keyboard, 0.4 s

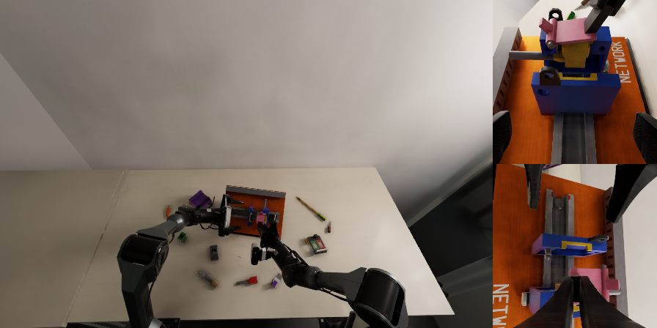R 74 781 376, -40 36 85, 5 -91 41, 7. L -12 799 438, 86 44 26, -10 65 -75, 96. Camera 926, 2 74 67, 100 -2 0

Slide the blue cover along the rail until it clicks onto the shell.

R> d5 f1 s1 k1 x7
